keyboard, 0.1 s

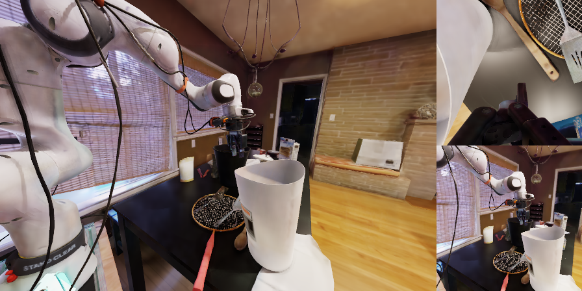R 93 179 619, 14 99 -8, -42 13 90, 58. Camera 510, 0 21 98, 100 -1 0

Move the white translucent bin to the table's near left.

> d4 r3 s10 x1
